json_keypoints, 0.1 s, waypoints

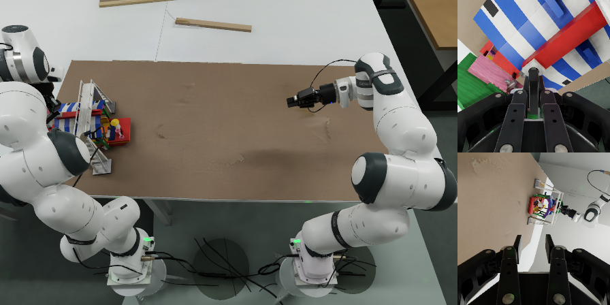R 469 -255 278, -5 95 -32, -23 30 93, 36. L 450 675 221, -19 14 -97, -58 -81 0, 12. Camera -189 -7 1126, 46 -1 -89, 0 -100 2
{"right": {"points": [475.0, -369.0, 316.5, 475.2, -263.7, 252.6, 462.3, -247.2, 304.0]}, "left": {"points": [472.5, 658.8, 337.8, 440.9, 662.5, 220.9, 459.5, 688.5, 221.1]}}

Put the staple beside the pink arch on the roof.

{"right": {"points": [476.6, -368.9, 317.0, 475.8, -263.6, 253.2, 462.5, -247.3, 304.2]}, "left": {"points": [472.5, 660.3, 334.7, 434.0, 654.0, 217.9, 466.2, 699.3, 218.0]}}
